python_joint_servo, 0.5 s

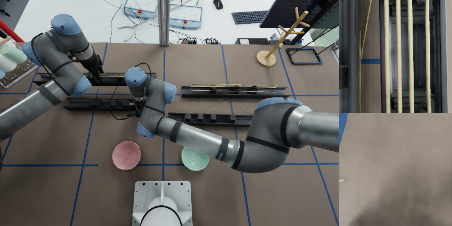R joints 28 -22 53 -80 109 234, 491 97 28, 0 0 -100, -26 97 0, 88. L joints -55 -126 -81 -94 -125 -135, 631 323 127, 0 1 -100, 100 0 0, 58. Camera 164 -16 808, 37 -2 -93, -1 -100 2
right.servo_j([0.497, -0.379, 0.918, -1.403, 1.901, 4.080])
right.gripper.move(0.088)
left.servo_j([-0.963, -2.203, -1.417, -1.641, -2.190, -2.363])
left.gripper.move(0.058)

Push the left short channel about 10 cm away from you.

right.servo_j([0.508, -0.368, 0.896, -1.395, 1.908, 4.070])
right.gripper.move(0.087)
left.gripper.move(0.018)
